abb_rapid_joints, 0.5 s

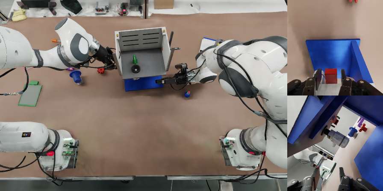R joints 53 45 -26 -130 119 74 -107, 347 -64 104, -17 98 6, 52 14 -84, 40. L joints 1 0 -35 -140 -43 149 -93, 429 186 180, 6 -48 -87, 99 11 0, 38. Camera -51 23 935, 35 0 -94, 0 -100 -1
T_ROB_R: MoveAbsJ [53.2,44.7,-26.5,-129.5,118.9,73.7,-107.0], vmax, fine, tool0;
T_ROB_R: g_MoveTo 39.6;
T_ROB_L: MoveAbsJ [0.7,0.5,-35.1,-139.7,-43.0,149.4,-93.0], vmax, fine, tool0;
T_ROB_L: g_MoveTo 38.5;

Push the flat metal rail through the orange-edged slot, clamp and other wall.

T_ROB_R: g_MoveTo 39.7;
T_ROB_L: MoveAbsJ [1.9,-3.7,-34.7,-140.5,-43.7,145.5,-92.4], vmax, fine, tool0;
T_ROB_L: g_MoveTo 38.1;
